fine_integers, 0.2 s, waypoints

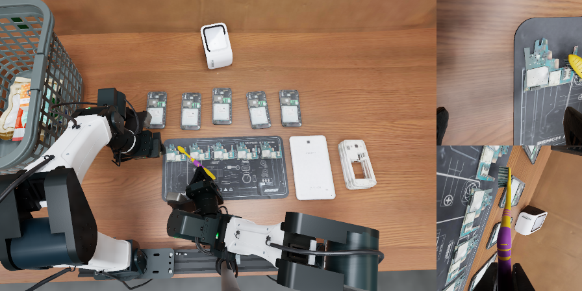R 229 72 78, 92 13 -38, 32 33 89, 11. L 289 221 61, 3 -28 -96, 1 -96 28, 82. Camera 63 32 783, 32 -1 -95, -3 -100 0
22923,7218,7805,11225,17477,9076,1091,28882,22109,6058,28538,149,372,8183

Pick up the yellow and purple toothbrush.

22965,8623,9733,11426,17194,9796,0,28964,22164,6362,28524,151,548,8152
